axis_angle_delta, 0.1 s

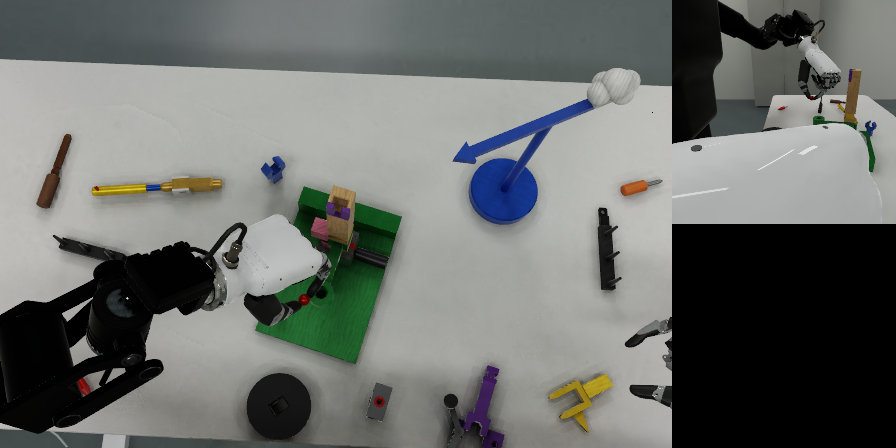R 285 -294 226, -4 100 -8, 100 4 -1, 38, tips -42 126 185, -41 181 195, -48 131 147, -67 136 137, -87 143 129. L 347 54 155, -28 -33 -90, 76 -65 0, 12, tips 18 116 195, 17 166 199, 28 130 154, 49 134 148, 71 139 144. Camera 195 9 956, 30 2 -96, 6 -100 0

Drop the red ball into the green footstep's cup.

right gripper: 4.5; thumb: 0.0 0.1 0.0; index: 0.0 -0.1 0.0
left position: 1.6 -1.3 -1.9; rotation: -0.19 -0.78 -0.60 2.5; gripper: 0.0; index: 0.0 0.0 0.0; middle: 0.0 0.0 0.0
